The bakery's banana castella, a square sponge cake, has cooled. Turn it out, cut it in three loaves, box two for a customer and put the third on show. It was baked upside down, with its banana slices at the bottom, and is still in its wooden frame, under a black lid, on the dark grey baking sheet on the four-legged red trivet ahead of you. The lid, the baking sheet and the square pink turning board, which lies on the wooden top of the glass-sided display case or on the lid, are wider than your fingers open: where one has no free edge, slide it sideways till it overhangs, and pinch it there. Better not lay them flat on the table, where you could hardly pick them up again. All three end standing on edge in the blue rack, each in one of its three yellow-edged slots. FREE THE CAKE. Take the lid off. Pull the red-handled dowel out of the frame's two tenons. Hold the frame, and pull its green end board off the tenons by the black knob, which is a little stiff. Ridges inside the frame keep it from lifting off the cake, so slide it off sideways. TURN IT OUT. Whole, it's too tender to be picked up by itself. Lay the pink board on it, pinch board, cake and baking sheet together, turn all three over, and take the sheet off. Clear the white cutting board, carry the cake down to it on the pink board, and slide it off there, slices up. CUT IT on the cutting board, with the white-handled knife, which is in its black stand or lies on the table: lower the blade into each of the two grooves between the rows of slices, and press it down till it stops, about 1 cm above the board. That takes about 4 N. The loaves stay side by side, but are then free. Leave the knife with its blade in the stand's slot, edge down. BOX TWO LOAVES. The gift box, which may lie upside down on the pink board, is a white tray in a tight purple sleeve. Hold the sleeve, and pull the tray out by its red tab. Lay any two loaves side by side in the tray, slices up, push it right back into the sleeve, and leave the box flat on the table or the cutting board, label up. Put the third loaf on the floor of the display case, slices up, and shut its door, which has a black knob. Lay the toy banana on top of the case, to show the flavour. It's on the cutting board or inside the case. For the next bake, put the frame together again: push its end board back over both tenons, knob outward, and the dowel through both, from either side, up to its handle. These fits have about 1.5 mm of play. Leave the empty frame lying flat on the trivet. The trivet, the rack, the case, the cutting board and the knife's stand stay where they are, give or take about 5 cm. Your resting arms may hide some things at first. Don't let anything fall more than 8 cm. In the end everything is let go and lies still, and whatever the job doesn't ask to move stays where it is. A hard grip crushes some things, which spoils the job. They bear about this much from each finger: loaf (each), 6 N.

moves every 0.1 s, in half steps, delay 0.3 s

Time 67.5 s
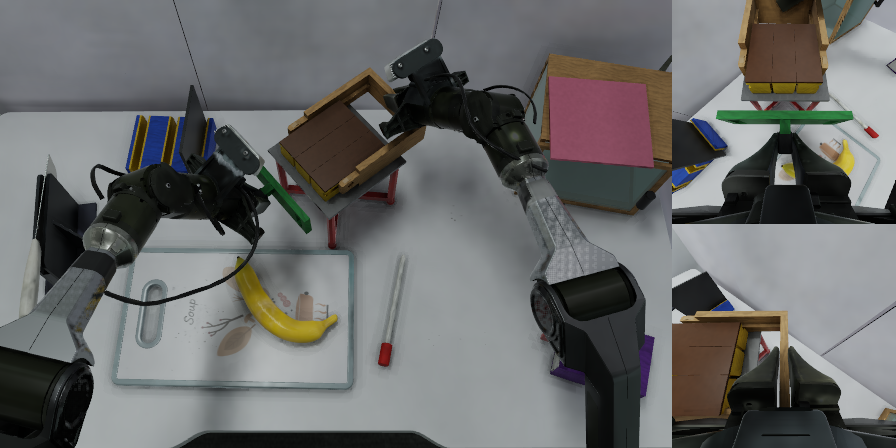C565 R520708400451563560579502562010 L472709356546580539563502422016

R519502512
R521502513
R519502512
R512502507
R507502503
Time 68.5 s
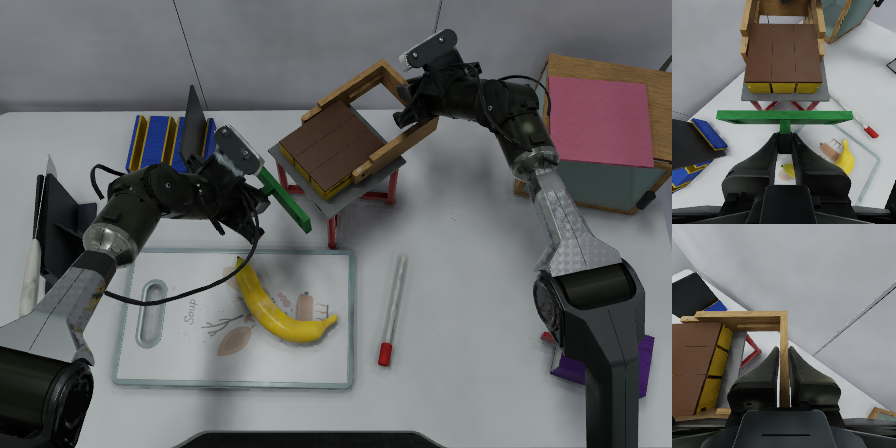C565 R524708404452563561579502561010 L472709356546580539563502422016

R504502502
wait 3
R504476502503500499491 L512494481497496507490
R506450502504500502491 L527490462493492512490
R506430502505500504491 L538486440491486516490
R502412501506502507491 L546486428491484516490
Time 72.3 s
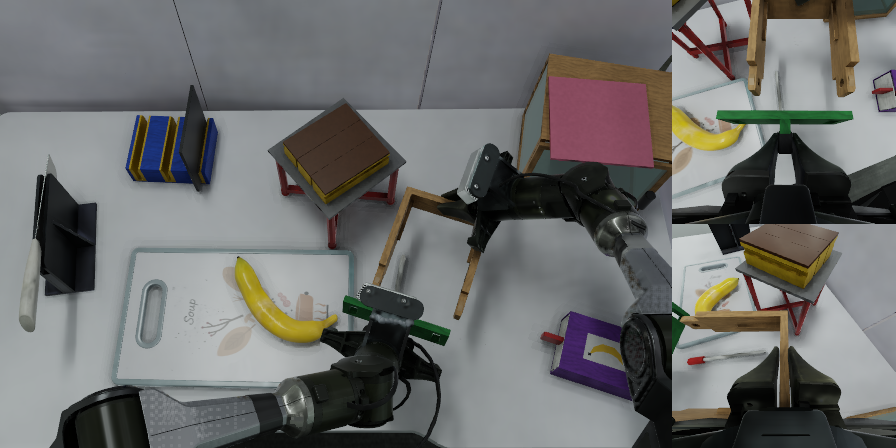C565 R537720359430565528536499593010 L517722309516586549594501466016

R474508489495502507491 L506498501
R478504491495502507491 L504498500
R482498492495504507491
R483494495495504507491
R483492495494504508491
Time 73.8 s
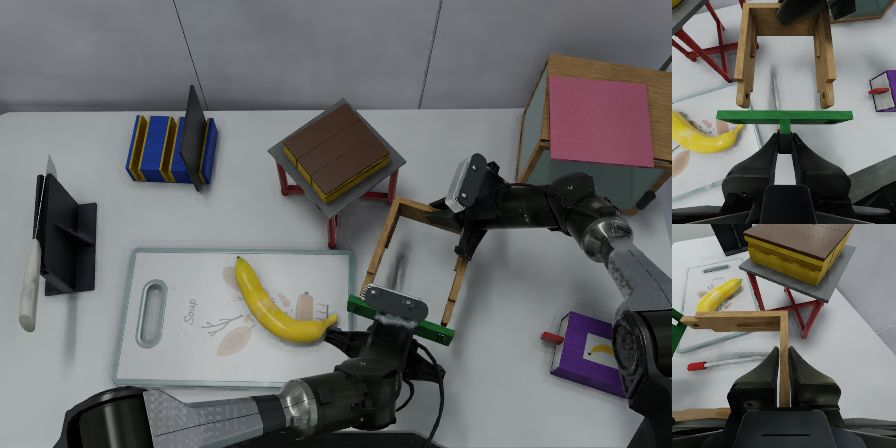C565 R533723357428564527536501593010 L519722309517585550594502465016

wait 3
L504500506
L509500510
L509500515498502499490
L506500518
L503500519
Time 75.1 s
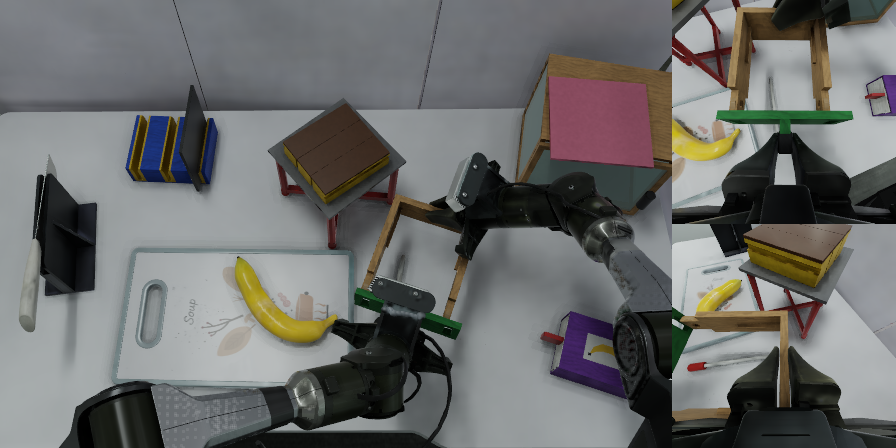C565 R533722357428564528536501593010 L521722312518585549593501464016

R497500497 L487506514
R497500497 L488508512
R497500497 L493510512
R497498497 L495512513
R497500497 L496514514
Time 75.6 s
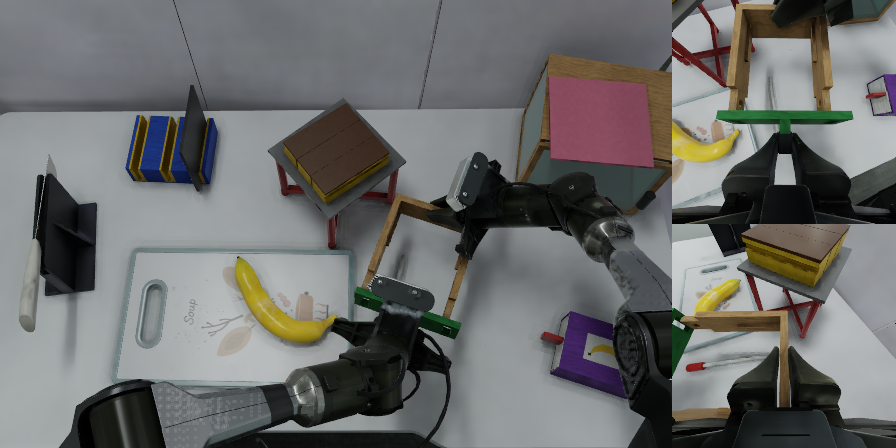C565 R533722358428564528537500593010 L521722312519585549593500464016

R497500497 L498516514
R497500497 L500512520504498500490
R496500494 L501506524507498499490
R496498494 L502502531510498498490
R492500492 L500500535510498496490
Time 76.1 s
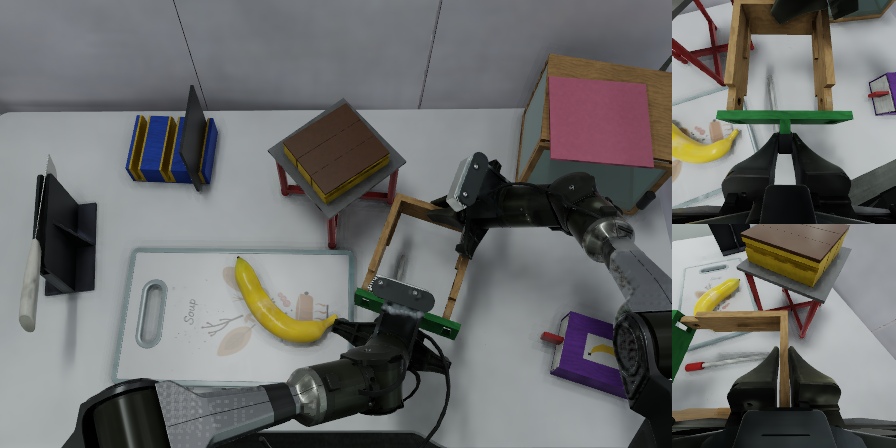C565 R533722358429564528537500593010 L521724312518586548593500464016

R491500492 L502496540512498497490
R488502488495498502491 L502494542513498495490
R487502486492496503491 L502494542510498496490
R484504482491496505491 L502492542509496495490
R481504479490496504491 L503490545506496496490
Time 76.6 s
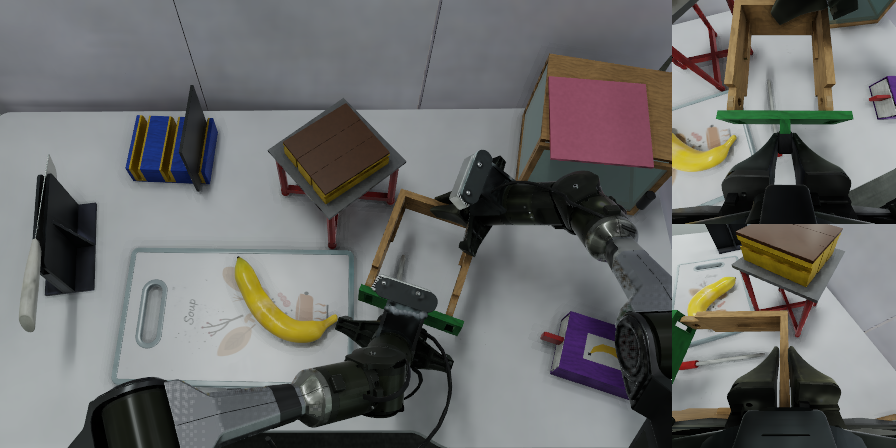C565 R535722360430564531538496593010 L523725314519583552593501463016

R480506476490496504491 L502490546504496495490
R478506475489496506491 L502486551504496495490
R476508470487494505491 L500486546504496495490
R472508469486494507491 L500484541505496493490
R471508466483494508491 L498484540505494493490
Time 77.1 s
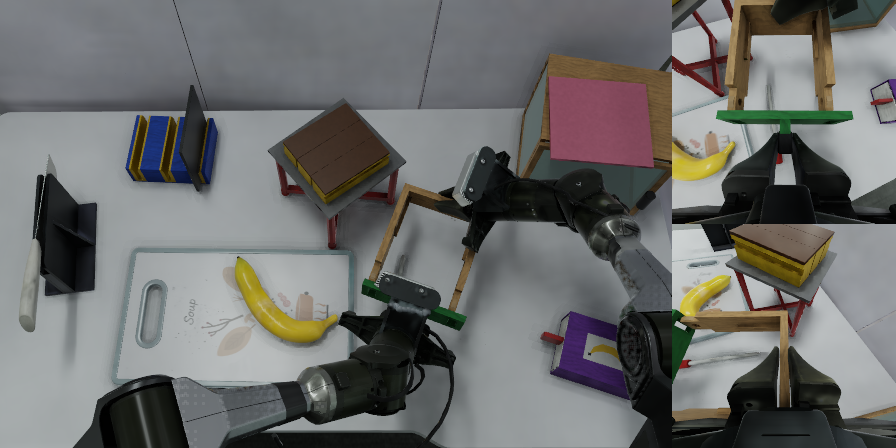C565 R537721362431564534538493592010 L524726317520582554593503462016

R469508465484494506491 L496484540505494493490
R469508465484494506491 L496484540505494493490
R469508465483494508491 L496484540505494493490
R469508465483494508491 L497484538505494493490
R469508465483494508491 L497484538505494493490
R469508465483494508491 L497484538505494493490
R469508465483494508491 L493482527502494494490
R469508465483494508491 L487482514502494496490
R469508465484494506491 L483482504500494496490
R471508466484494506491 L481482494497494497490
R474508469486494507491 L484484497497494497490
R479508472489494506491 L485488494
R485508479492496503491 L486490492498496499490
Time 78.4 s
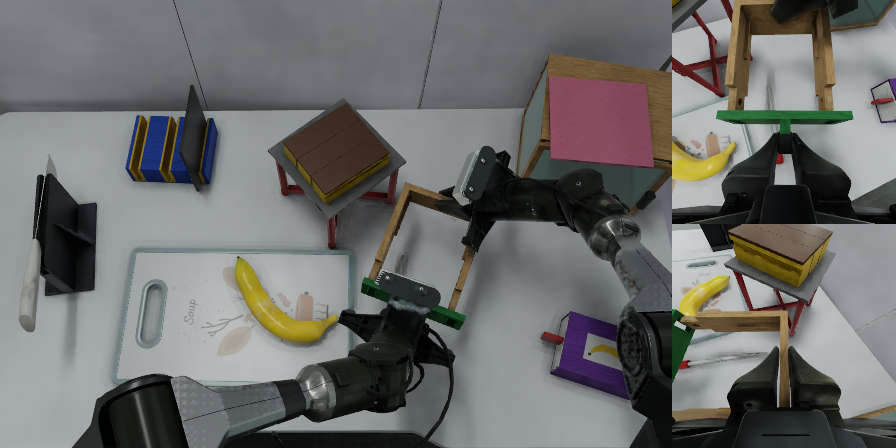C565 R537721362431564534539494592010 L523725317520582553592503462016

R487506484493496501491 L484490491
R491504490 L488490497
R496502494 L488492497498498499490
L489494495
L488496493
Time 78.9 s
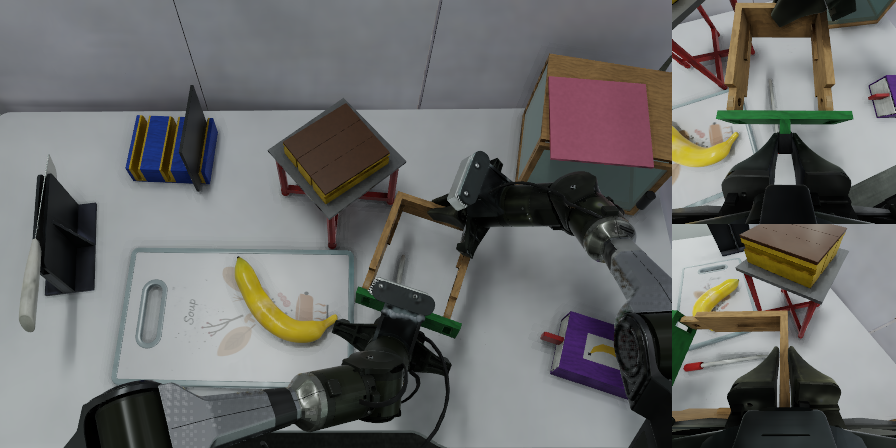C565 R534722358429564529537500593010 L521724313519583552593501464016

L487496490497500501490
R505502504 L487498495
R506502507 L490498498
R508502508 L488500502
R508500508 L488500502
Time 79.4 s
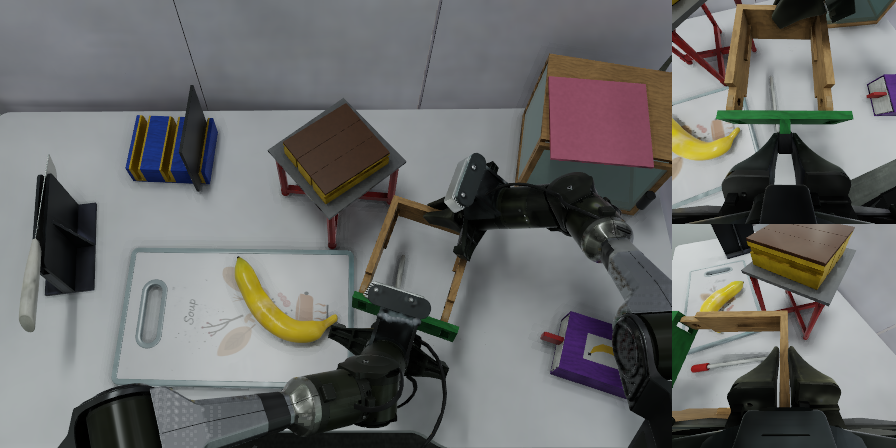C565 R532722357427564526536502593010 L520723311519584551594500465016

R507500509 L488500502
R507500509 L488500502
R508500508 L490500502
R507500509 L492498503
R505500509 L495500502
R505500509
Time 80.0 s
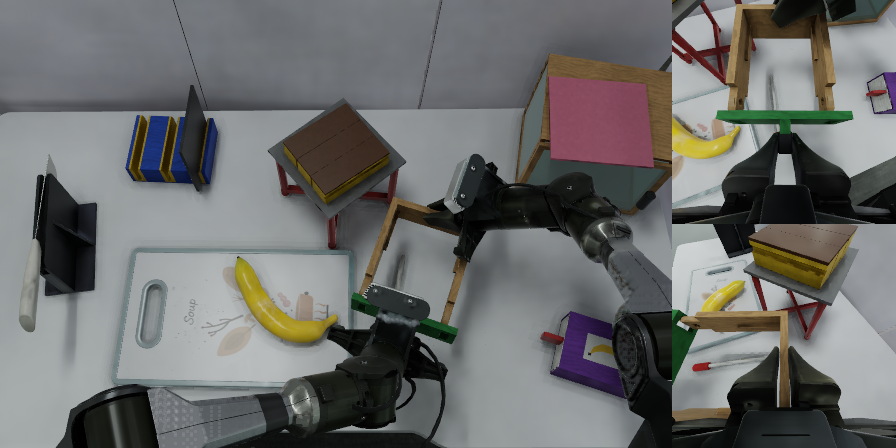C565 R532722356427564526535502594010 L520723310519584551593500464016

R505498509
R505500509
R503500508
R504500506
R502498505
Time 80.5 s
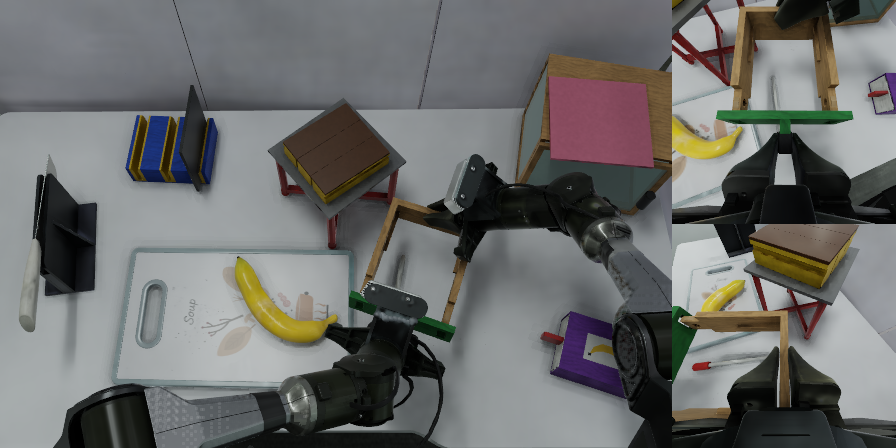C565 R532722356428564526535502594010 L519723311519584551593501464016

R500498504
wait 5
L501498503
L502498505500498500490
L502498510
L505498515
L503500514
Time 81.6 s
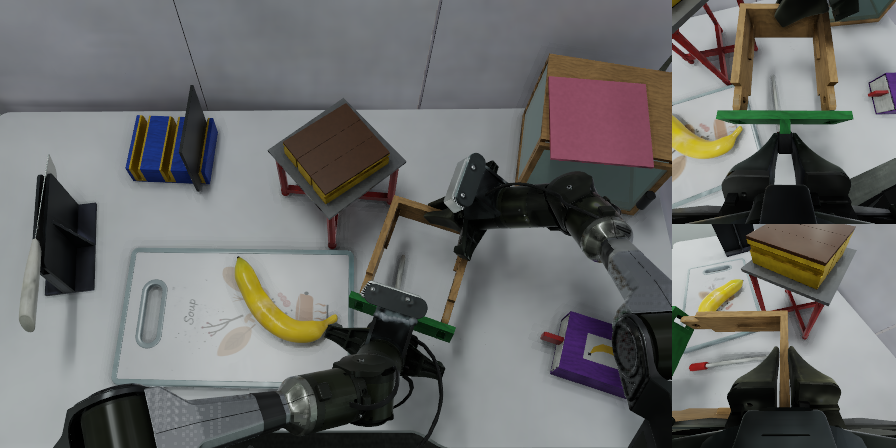C565 R532722357428564527536501593010 L519723311519584551593501464016

L501504513
L502508510
L505510509
L507512509
L508510512
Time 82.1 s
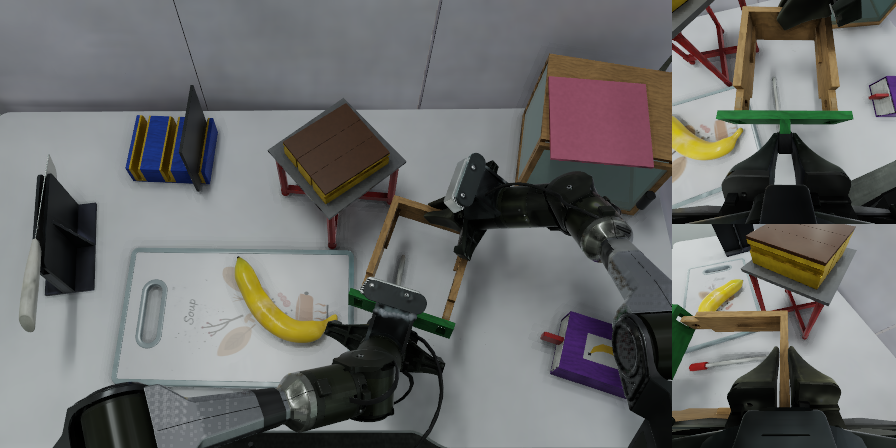C565 R532722357428564527536501593010 L519723312519584551594500465016

L510504517505500498490
L510502522506500496490
L512500527508500497490
R500500496 L513500530508500497490
R500500496 L514498534509500495490
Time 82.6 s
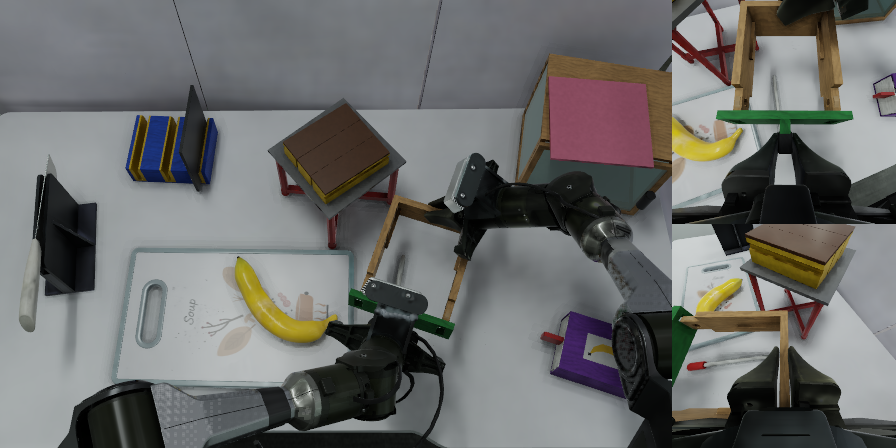C565 R533722357428564527536500593010 L519724313518584551594501465016

R498500495 L514498534508500497490
R498500495 L512498533508500497490
R498500495 L511498526507500499490
R494500493 L510498528507500499490
R492500492 L510496533
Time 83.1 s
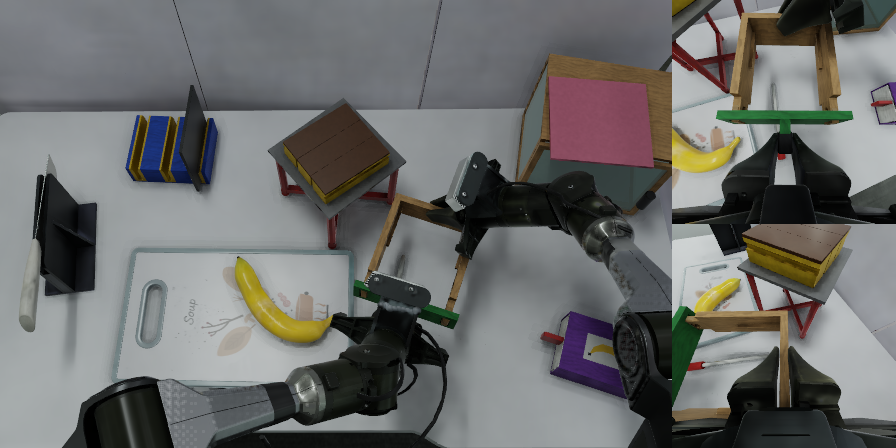C565 R533722358429564528536500593010 L521724316520582554594500465016

R492500492 L511496535
R492500492 L510494533
R492500492 L508496527
R498500495 L506498518
L505500515
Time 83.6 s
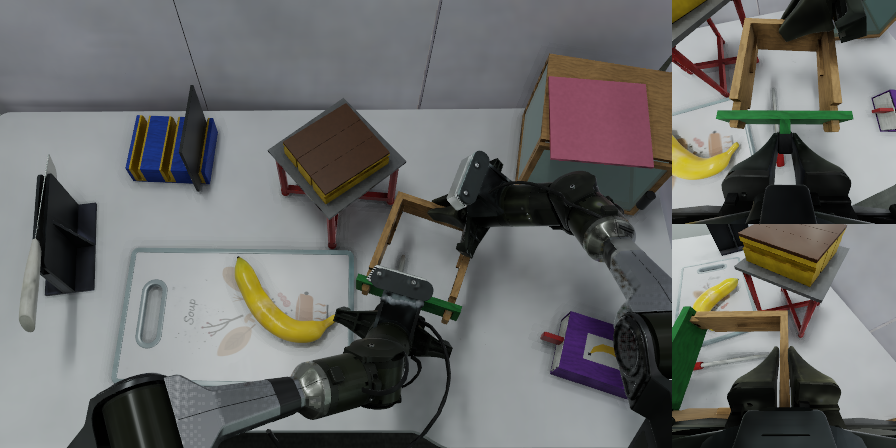C565 R534722358429564529537500593010 L522724319519581555594500467016

L505498515
L506498516
L505498513
L503498512
R497500497 L501496509
R497500497 L501496509
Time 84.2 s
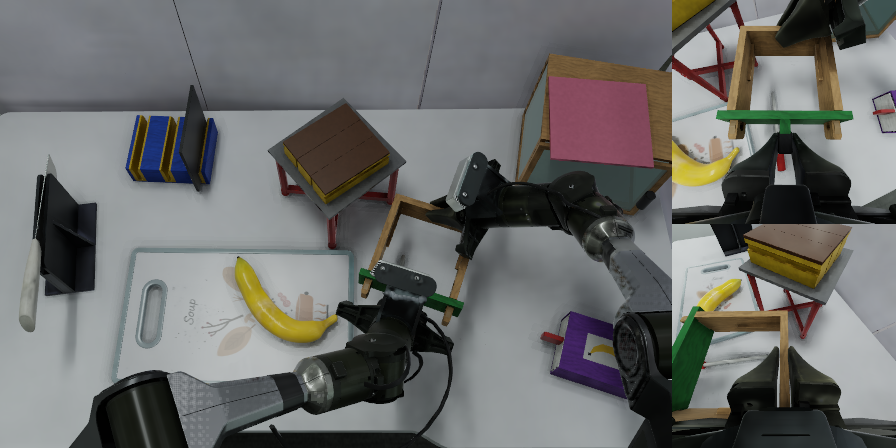C565 R533722358428564528536500593010 L523724320520581556594501465016

R495500496 L501496509
R495500496 L497496501
R495500496 L493498491
R495500496 L495498491501500498523
R495500496 L494498493501500498523
L497498492500500500518
R509498510 L496500490
R509498510 L496498490
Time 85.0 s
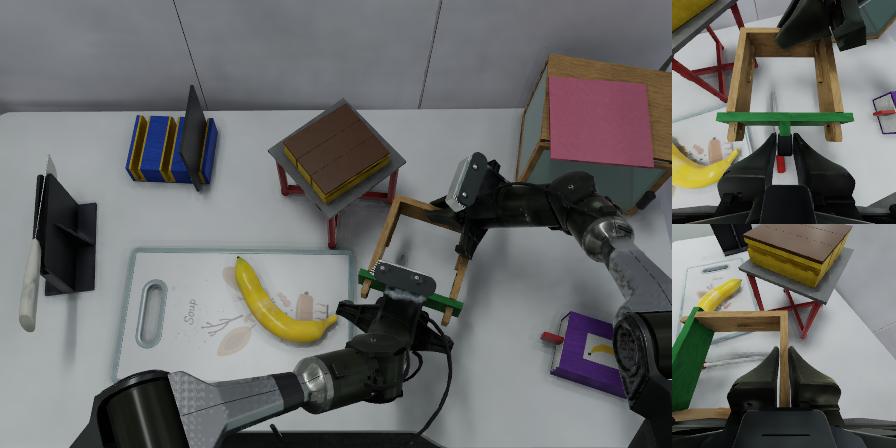C565 R532722357428564527536501593010 L523724321520580556594501465028

R509498510 L496498490
R509498510 L495500491
R507498509 L497502492
R506498507 L499502493
R506498507 L495482481
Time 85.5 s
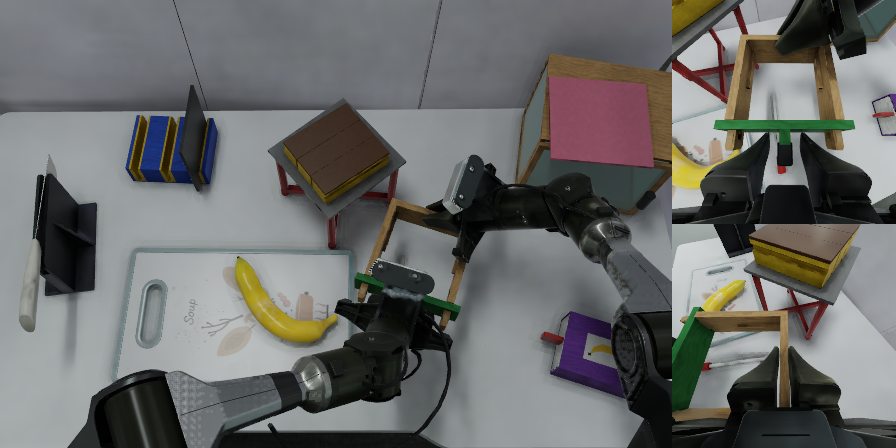C565 R532723356427564525535503594010 L522723321520580557594501465038

R506498507 L490462467
R504498506 L485454454496500498500
R502498505 L479456448494498498500
L478480445490498498500
L479498448490496498500
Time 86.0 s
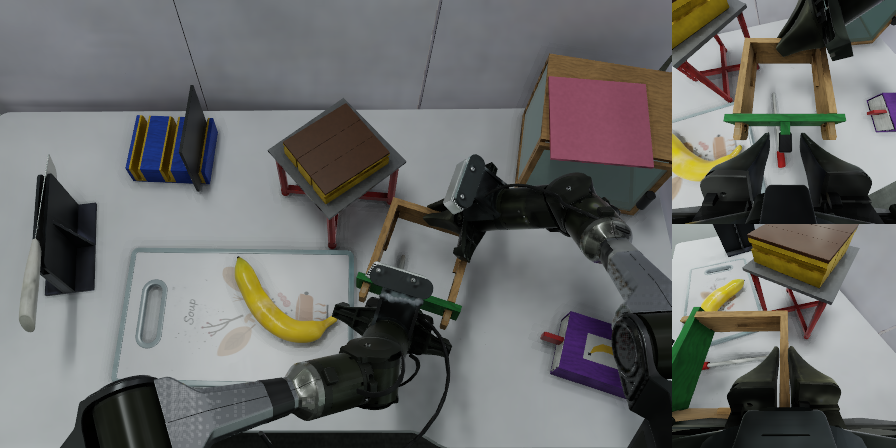C565 R532723356428564526535502593010 L522719318521580557594500465038

L487534460487494501500
L495560470486490503500
L499574482485488505500
L501578487487488505500
L502568490490492504500
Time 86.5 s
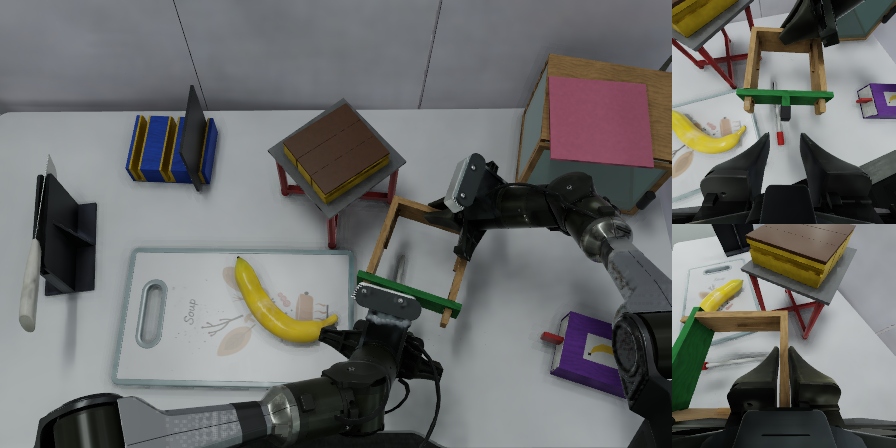C565 R532722357428564527536501593010 L518717309521582553594497467038

L503556493492492503500
L501546494494494504500
L498538495494496504500
L498530495
L497528497497498503500
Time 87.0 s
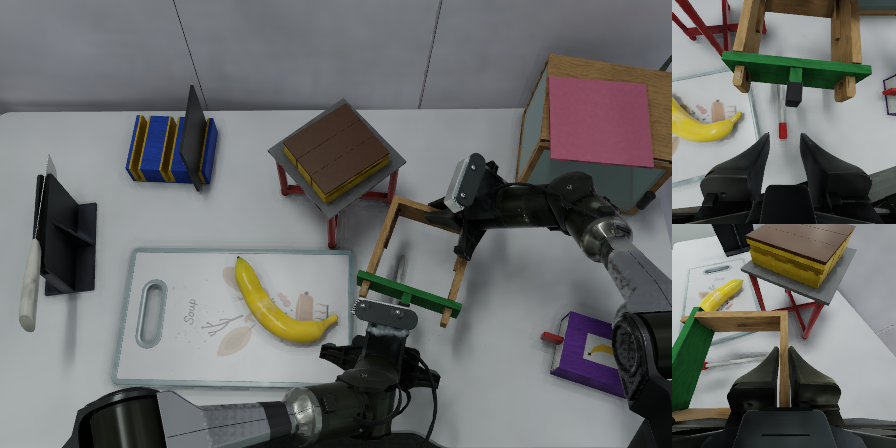C565 R532722357428564527536501593010 L517728307514586550597499474038

L497528497
L497528497497496503500
L497528497
L499522497
L501516498
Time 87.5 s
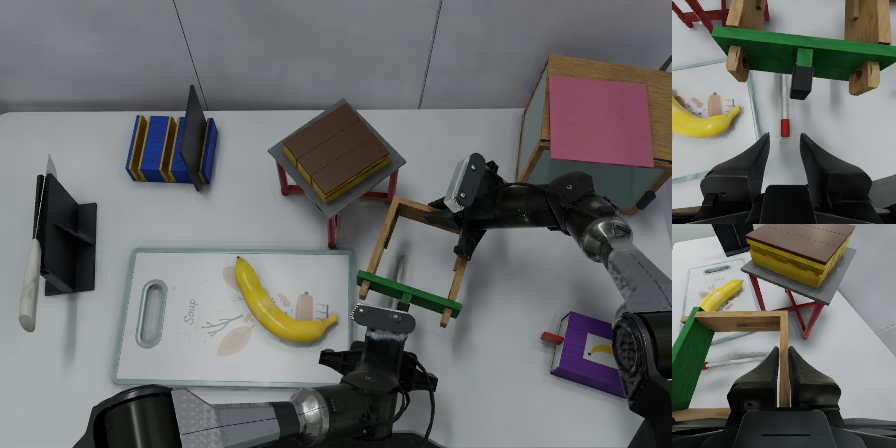C565 R532722357428564527536501593010 L516733306511587548597501477038

L502512501
L503512499
L503510499
L502510501
L500508500
L500504500
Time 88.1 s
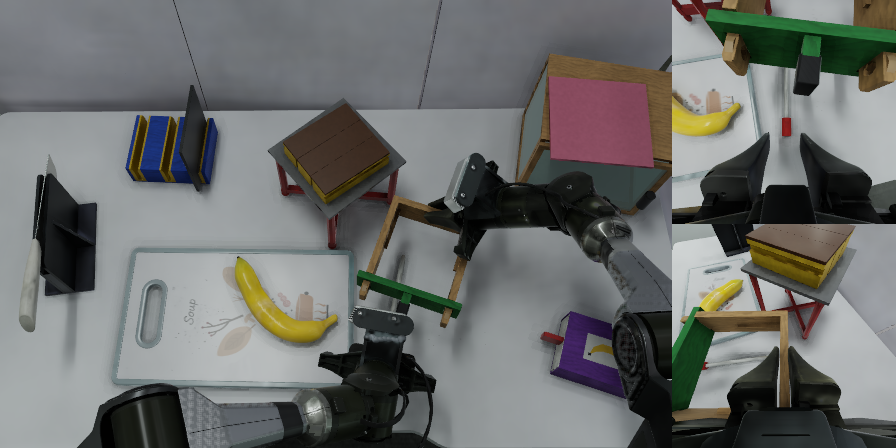C565 R532722357428564527536501593010 L515735306510587548597501478038

hold
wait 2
L502520505
L505540509
L506550511
L507548509
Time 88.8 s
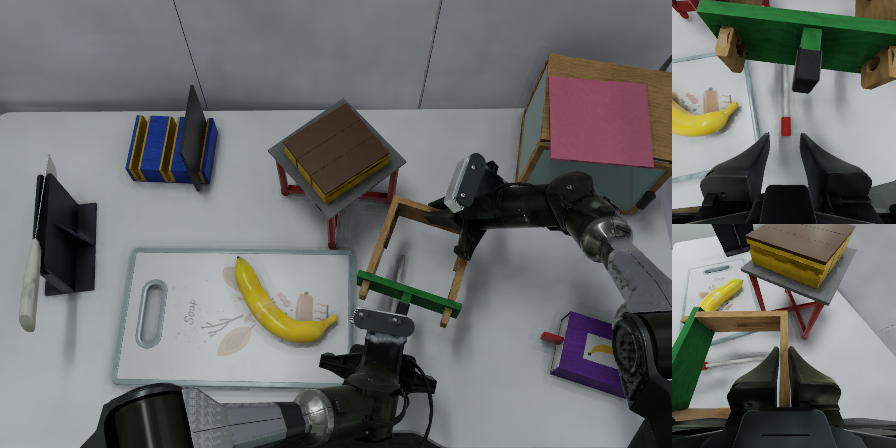C565 R532722357428564527536501593010 L516737306510588547597501477038

L506538511
L506530511
L505524513
L505522513
L506512511
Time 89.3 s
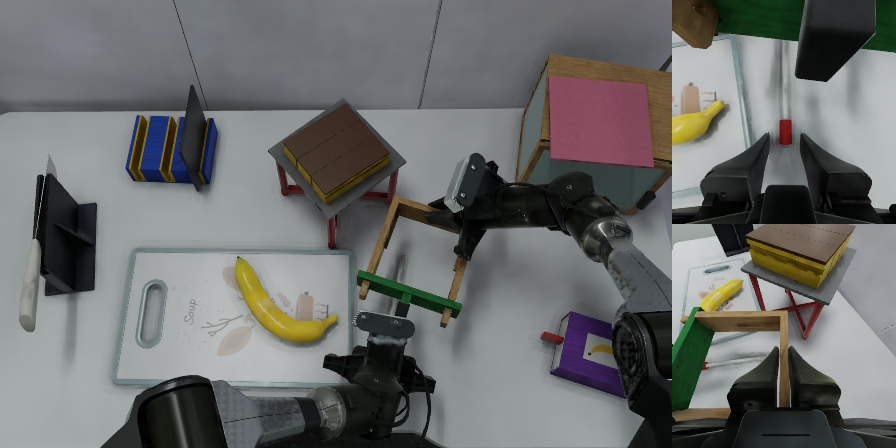C565 R532722357428564527536501593010 L516746308510588547597502477038

L508502508
L505502504
L504502502
L504502502498500499462
L504502502498500499462
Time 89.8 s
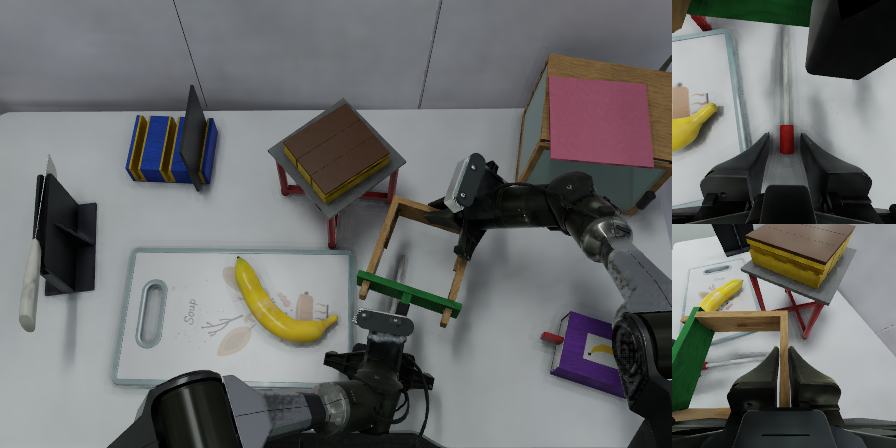C565 R532722357428564527536501593010 L516749310510588547597502477038

L504502500500500500477
L503502499500500500484
L501502498500500500484
L501502498499500502484
hold
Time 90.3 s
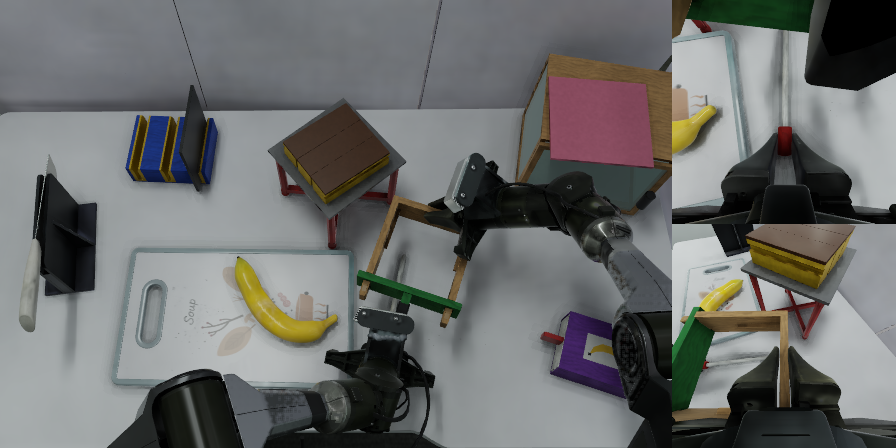C565 R532722357428564527536501593010 L517749310510587548597501478017

hold
L497480497
L496460498500502500490
L494454499502510501490
L490452502506518502490
L482458507508528508490
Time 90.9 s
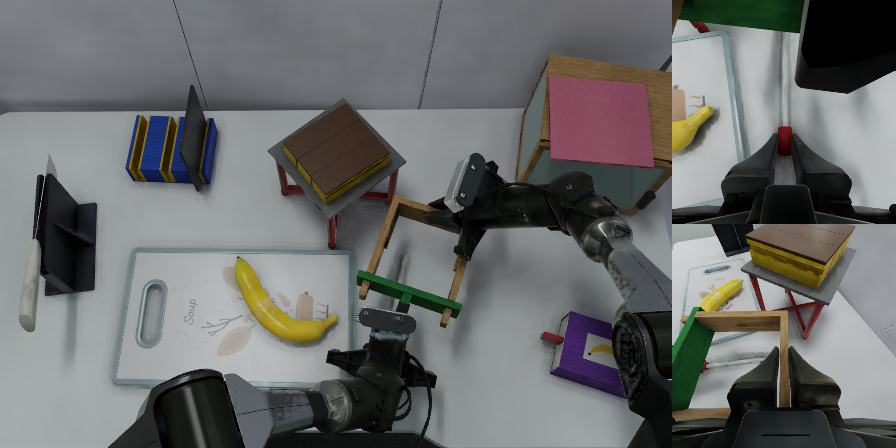C565 R532722357428564527536501593010 L518749310510588547597501477017

L476466510509534508490
L477468512512540512490
L477470514515544511490
L477468518516546513490
L476468520516548513490
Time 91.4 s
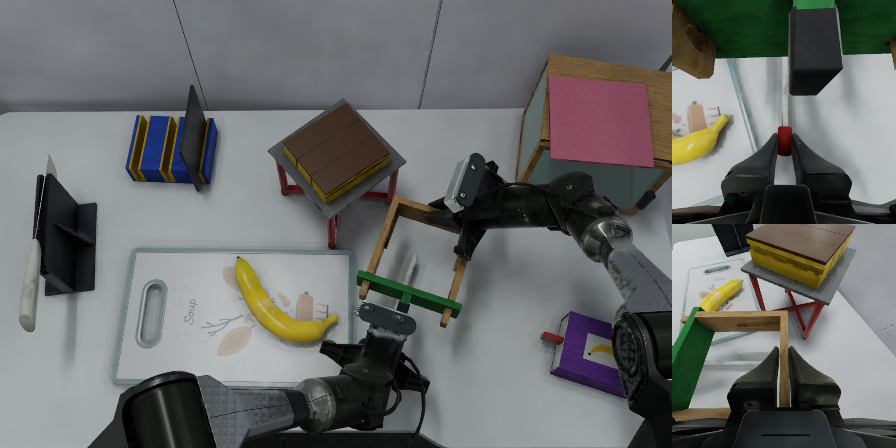C565 R532722357428564527536501593010 L515743310514588546592506462017

L473470523517546516490
L471470522517546516490
L470470531518544514490
L467472536518544514490
L468476545518540514490
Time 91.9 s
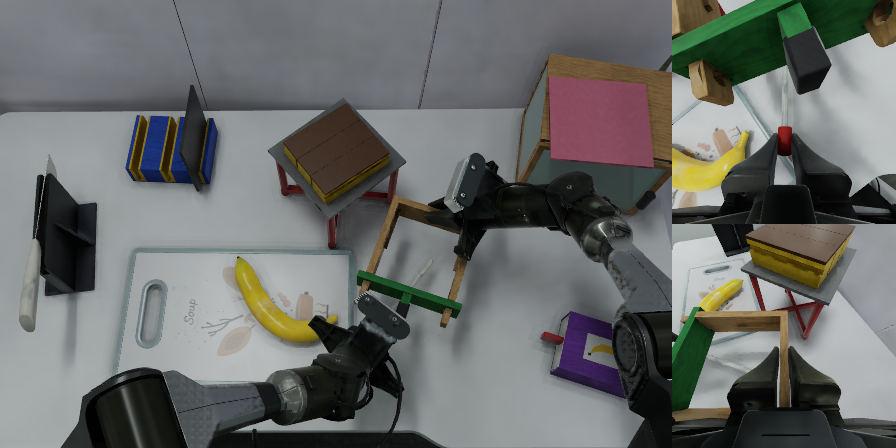C565 R532722357428564527536501593010 L511740313519586547577517439017

L465478552518536514490
L460480559518534514490
L457484564518534514490
L451486568517536512490
L449488569518538510490
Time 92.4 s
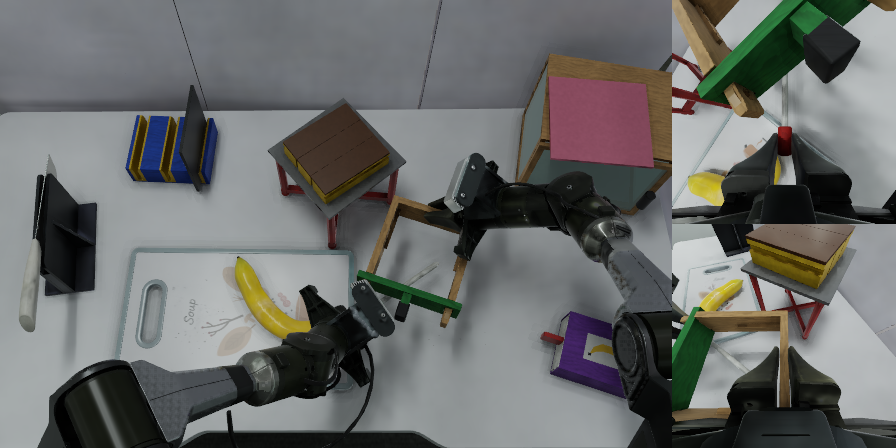C565 R532722357428564527536501593010 L504737321524584549552531421017

L460488553514530508490
L458488552515532506490
L455488555517536507490
L462490543514530504490
L455488540516530504490
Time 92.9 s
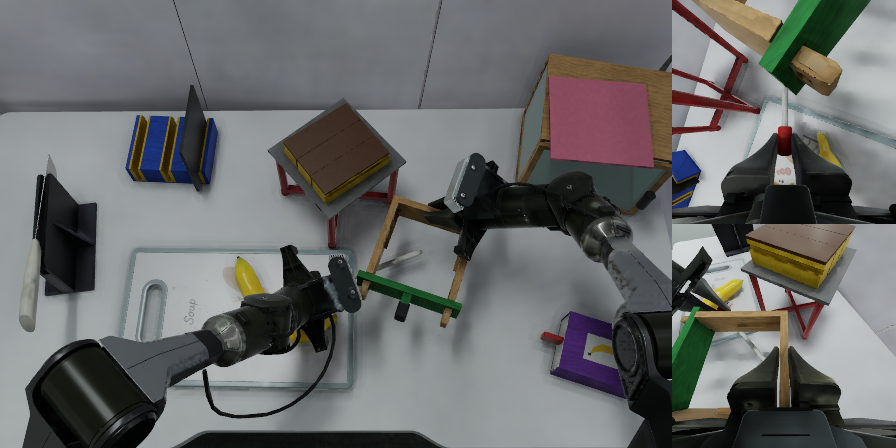C565 R532722357428564527536501593010 L494737334528582550530542414017

L449488537518534503490
L445484533522540505490
L439480531526540505490
L440474523529538504490
L443468521532538503490
